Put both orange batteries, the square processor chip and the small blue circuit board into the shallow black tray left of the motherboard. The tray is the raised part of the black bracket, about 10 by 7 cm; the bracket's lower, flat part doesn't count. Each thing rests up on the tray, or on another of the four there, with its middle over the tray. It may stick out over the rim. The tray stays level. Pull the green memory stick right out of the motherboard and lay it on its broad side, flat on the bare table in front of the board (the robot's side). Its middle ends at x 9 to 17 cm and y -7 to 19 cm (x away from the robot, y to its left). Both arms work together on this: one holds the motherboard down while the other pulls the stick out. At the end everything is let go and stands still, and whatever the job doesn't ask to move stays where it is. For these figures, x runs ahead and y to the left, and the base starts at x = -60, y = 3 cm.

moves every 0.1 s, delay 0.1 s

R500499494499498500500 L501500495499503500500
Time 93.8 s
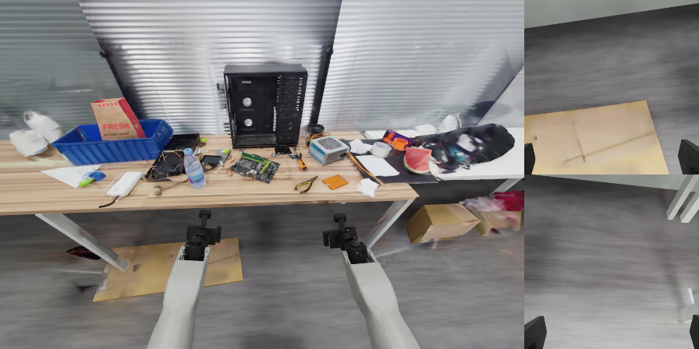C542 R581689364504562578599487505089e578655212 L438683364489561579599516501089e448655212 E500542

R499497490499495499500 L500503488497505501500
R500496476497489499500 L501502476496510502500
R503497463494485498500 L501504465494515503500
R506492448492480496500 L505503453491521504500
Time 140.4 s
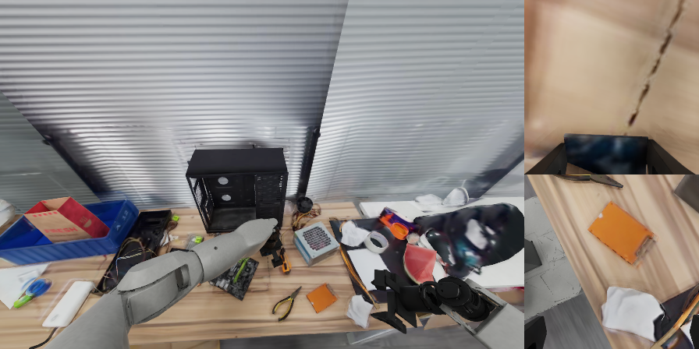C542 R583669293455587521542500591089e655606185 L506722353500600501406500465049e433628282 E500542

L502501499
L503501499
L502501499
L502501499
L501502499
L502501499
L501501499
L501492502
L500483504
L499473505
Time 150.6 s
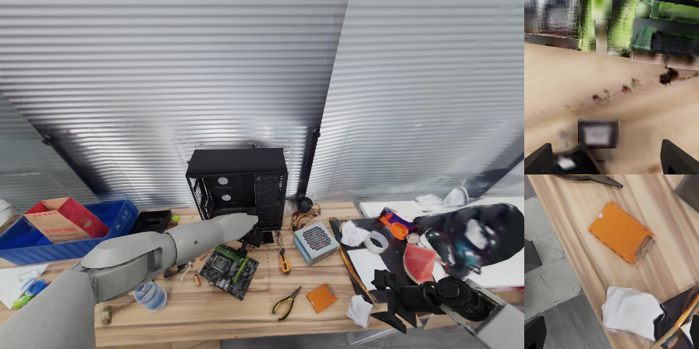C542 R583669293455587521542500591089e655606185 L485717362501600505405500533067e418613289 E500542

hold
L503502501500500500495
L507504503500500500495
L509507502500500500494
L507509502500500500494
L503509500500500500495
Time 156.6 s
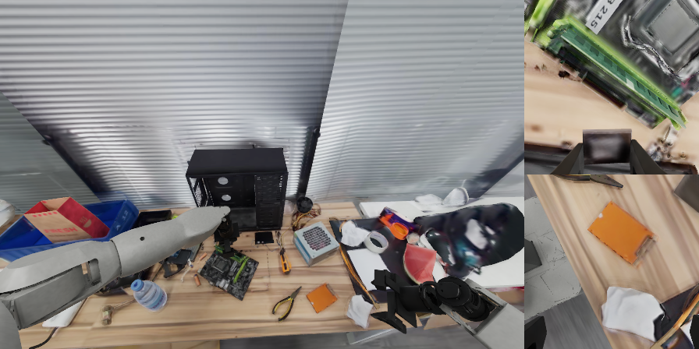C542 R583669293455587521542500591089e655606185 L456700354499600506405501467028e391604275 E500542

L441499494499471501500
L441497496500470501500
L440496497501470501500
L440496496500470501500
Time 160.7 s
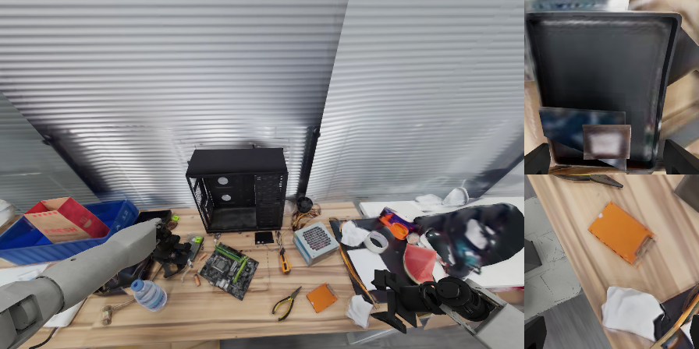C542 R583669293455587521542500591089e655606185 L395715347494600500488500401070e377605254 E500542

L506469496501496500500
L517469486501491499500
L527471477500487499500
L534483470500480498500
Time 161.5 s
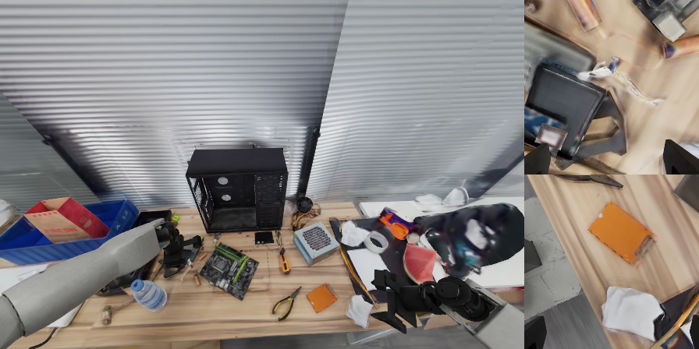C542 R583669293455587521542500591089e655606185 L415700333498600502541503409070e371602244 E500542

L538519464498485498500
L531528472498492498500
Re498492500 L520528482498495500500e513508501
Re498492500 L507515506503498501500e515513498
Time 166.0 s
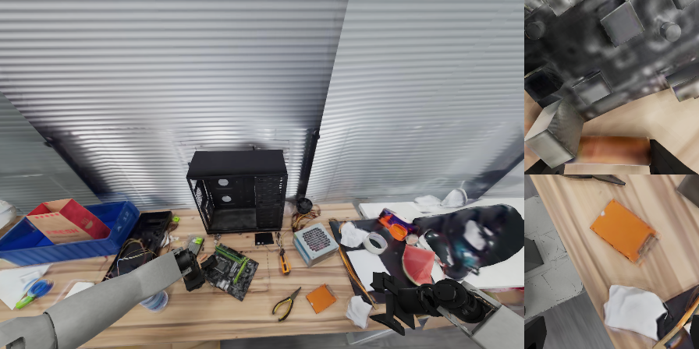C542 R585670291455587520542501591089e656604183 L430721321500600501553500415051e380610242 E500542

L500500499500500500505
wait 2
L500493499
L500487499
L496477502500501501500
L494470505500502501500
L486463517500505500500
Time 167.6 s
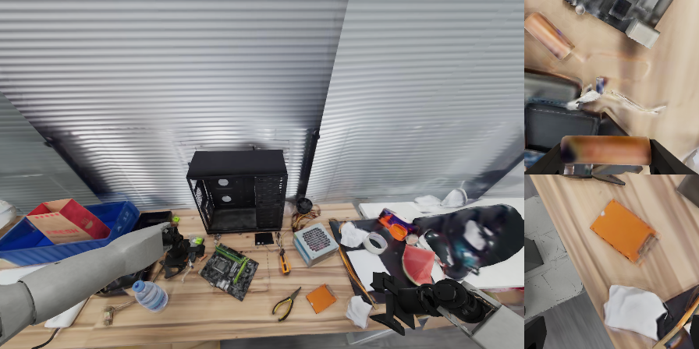C542 R585670291455587520542501591089e656604183 L415705338501600500496500400051e375596253 E500542

L485518527501508500500
L492520516500504500500
L497519506
L500517501
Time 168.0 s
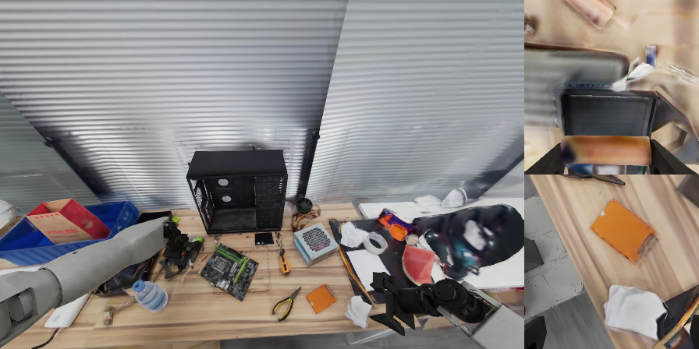C542 R585670291455587520542501591089e656604183 L409712346500600501490501401051e380599258 E500542

L503515499
L503510498
L502504498
hold
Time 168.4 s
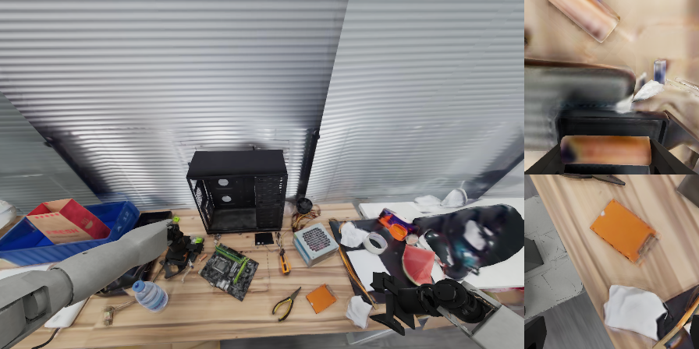C542 R585670291455587520542501591089e656604183 L411716346501600500489500401051e382601259 E500542

hold
hold
L499500499500501500519
L499500499500501500519
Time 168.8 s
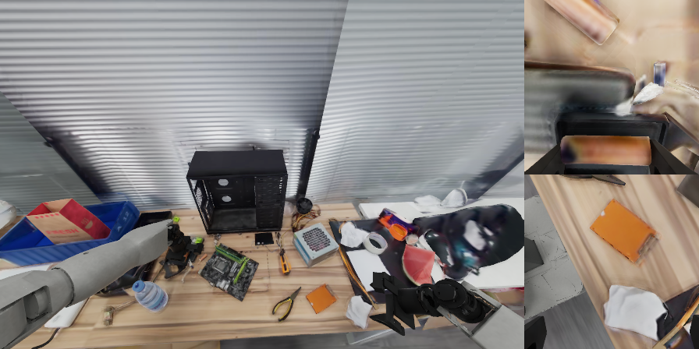C542 R585670291455587520542501591089e656604183 L411716346501600500488500401056e382602259 E500542

L499500499500500500514
hold
hold
hold
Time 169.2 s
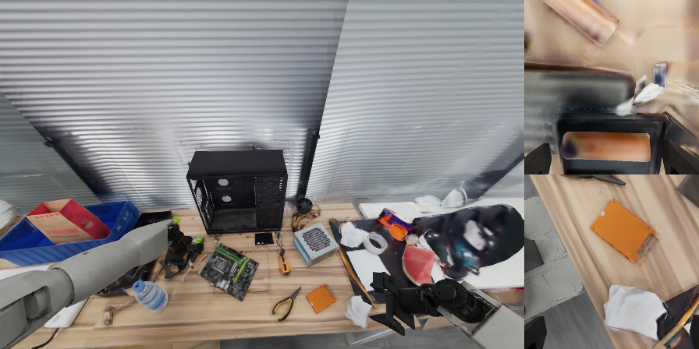C542 R585670291455587520542501591089e656604183 L411716346501600501488501401069e382601259 E500542

hold
L500494499
L500488499
L501478500500501501500
L506472501500503500500
L516470505501509500500
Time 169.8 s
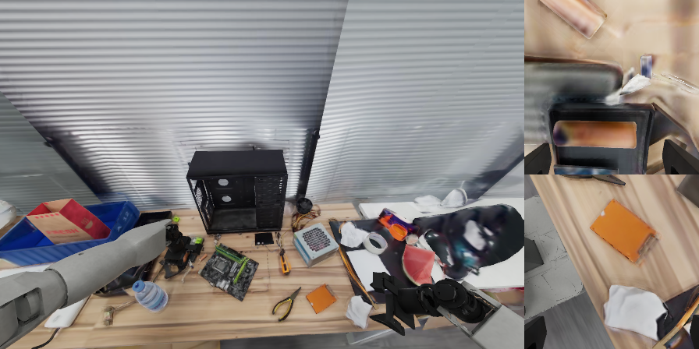C542 R585670291455587520542501591089e656604183 L412711344500600499487499401069e380599259 E500542

L523473506501514500500
L524482506501521500500
L521491504500526499500
L519497502500527500500
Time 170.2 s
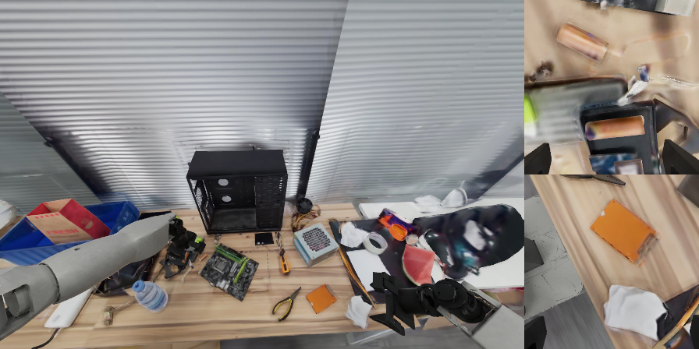C542 R585670291455587520542501591089e656604183 L419704346501600501460501408069e379596260 E500542

L519497503500527500500
L523500505500523500500
L529503506500518499500
L527513506501511499500e515514509
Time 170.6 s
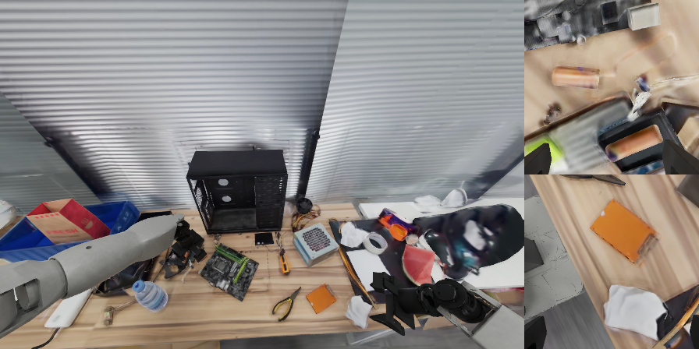C542 R585670291455587520542501591089e656604183 L425706346500600500434499425069e381597263 E500542

L519522503500506500500e516517507
L509524498
L503521495
L501509498
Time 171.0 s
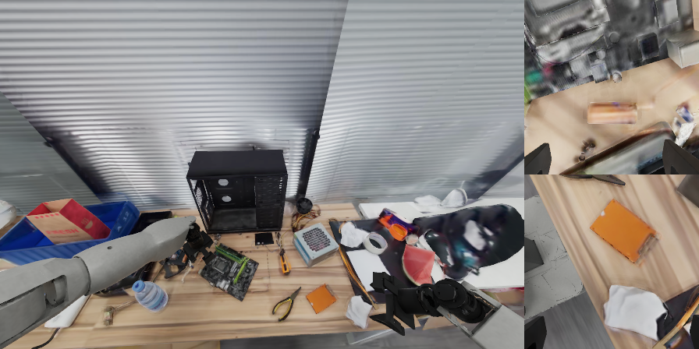C542 R585670291455587520542501591089e656604183 L432713347500600500429500429069e386601266 E500542

hold
L501498501
L501498502
L502498502
L501498501
L501498501
L501498501
L501498501
L500498501
L500498501
L501498501
L501498501
L500498501
L500498501
L500498501
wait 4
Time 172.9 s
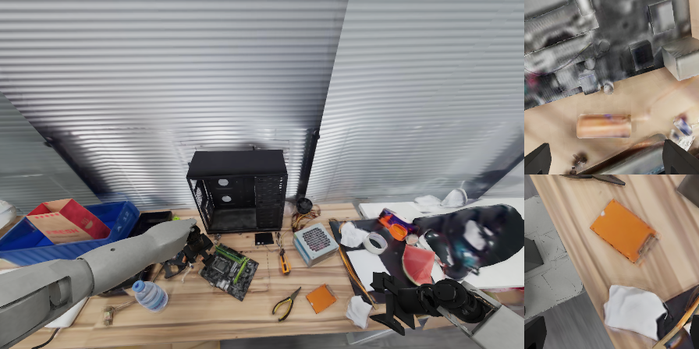C542 R585670291455587520542501591089e656604183 L431714347500600499430499429069e387602266 E500542

L500504501500500499495
L499509503500500499495
L500513503500500500490
L501514501500501500494
L503515497
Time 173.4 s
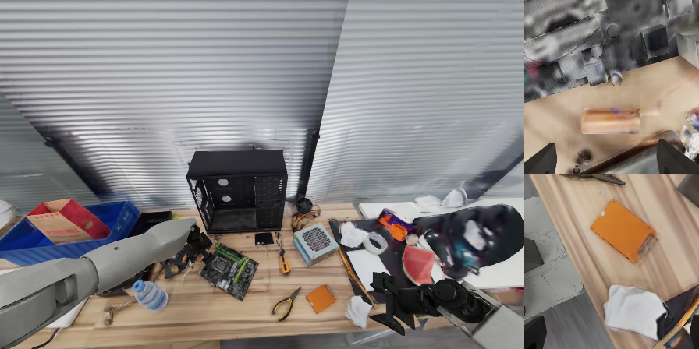C542 R585670291455587520542501591089e656604183 L431717350500600501429501429059e389604267 E500542

L502514496
L501510495
L501505496
L501502497
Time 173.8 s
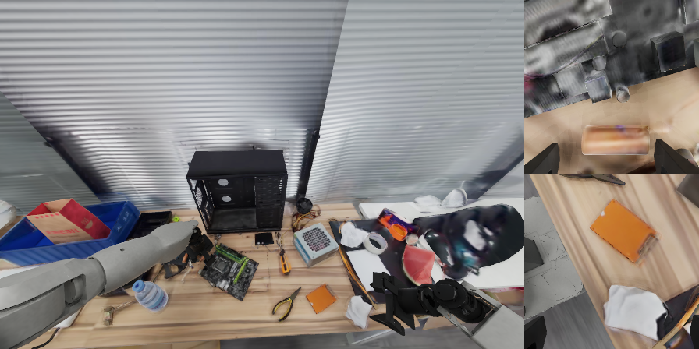C542 R585670291455587520542501591089e656604183 L431721349501600501429501429059e390605268 E500542

L500501497
L500501497
L500501498
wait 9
L500498500500500500495
L500499500500500500495
L500499500500500500490
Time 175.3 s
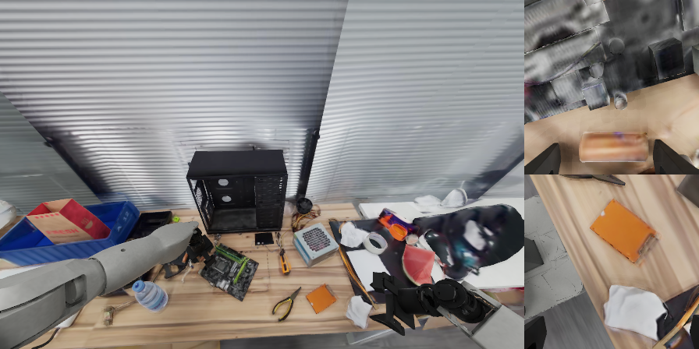C542 R585670291455587520542501591089e656604183 L431721349501600500429501430054e390606268 E500542

L500499499500500500490
L500498499500500500490
L500499499500500500490
L499499500500499501490
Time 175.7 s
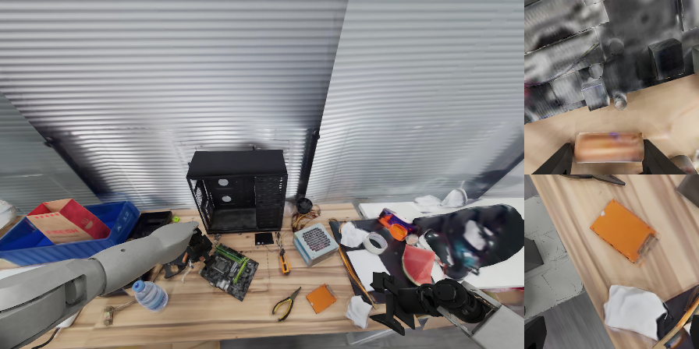C542 R585670291455587520542501591089e656604183 L431721349501600500429501430039e390606268 E500542

L499499500500499501490
L499498500500500500495
L500498500500500500495
L500498500500500500495
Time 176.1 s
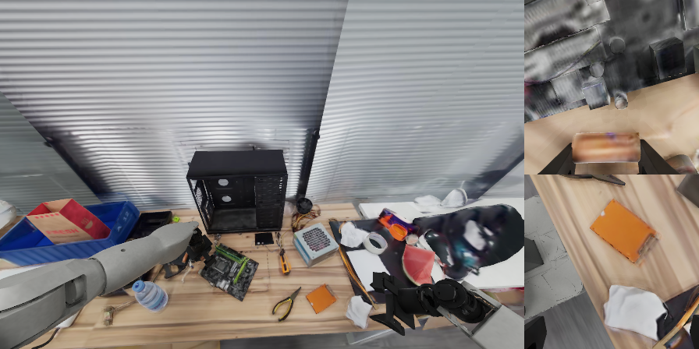C542 R585670291455587520542501591089e656604183 L431721349500600500429501429038e390605268 E500542

L499499500500500500505
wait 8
L500492500
L500486500
L496476501500499500500
L491469503501497500500
L480462505501493500500
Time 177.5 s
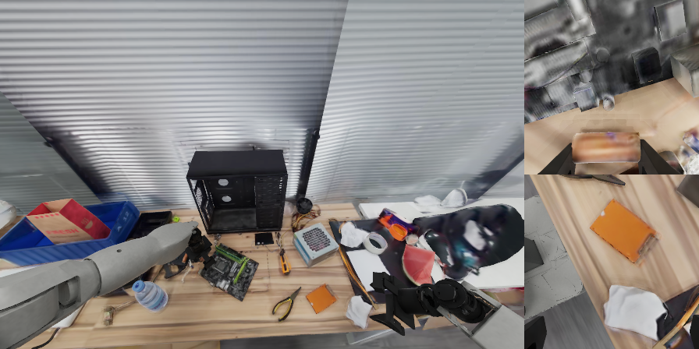C542 R585670291455587520542501591089e656604183 L431716346500600499429499429038e387603266 E500542

L471459505501490500500
L469470503501484501500
L472482501501480501500
L477492499500475500500
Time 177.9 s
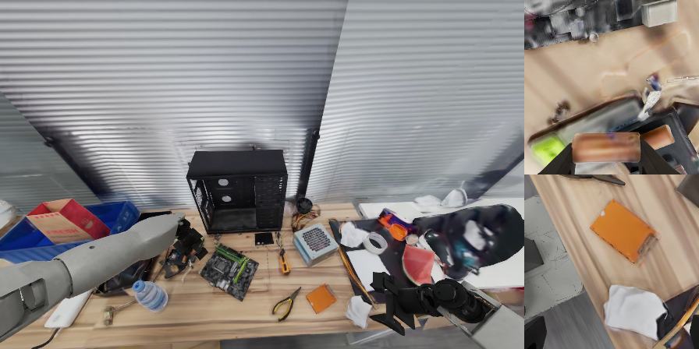C542 R585670291455587520542501591089e656604183 L420704348500600501445501416038e381597262 E500542

L479498496500472500500
L476504495500473500500
L474507496500476500500
L469514496499483501500
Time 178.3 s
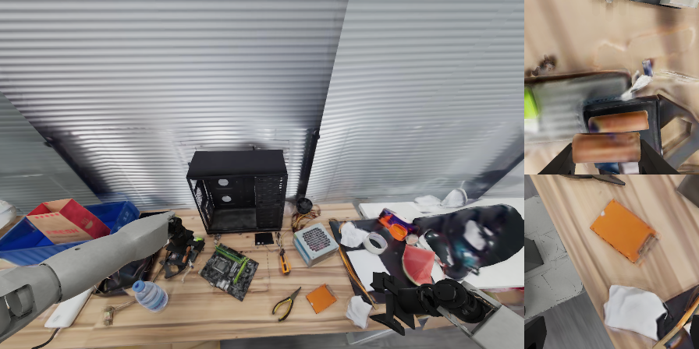C542 R585670291455587520542501591089e656604183 L413705347501600501478501402038e379598258 E500542

L469519497500490501500e503510493
L481520498500495500500e505512496
L493520497
L502518497
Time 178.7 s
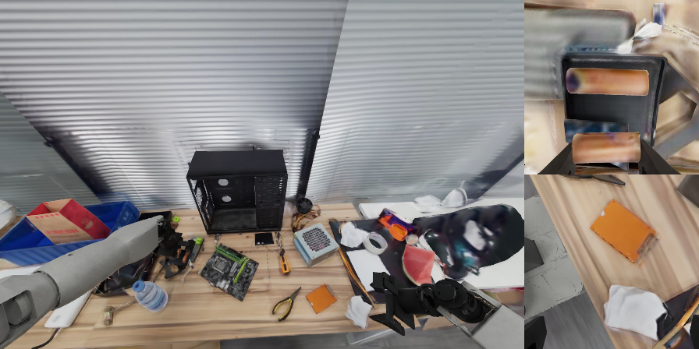C542 R585670291455587520542501591089e656604183 L403711347499600501489501401038e379600256 E500542

L505513501
L503506502
L502502501
hold
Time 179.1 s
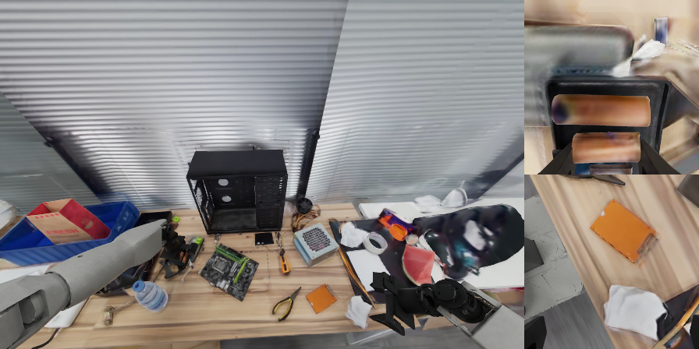C542 R585670291455587520542501591089e656604183 L405716346501600500488500401038e382603257 E500542

L499498501
L499498501
L499498501
L500498501
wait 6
R493500502501499500460 L500499501500500500519
R487501504501499500460 L500499500500500500519
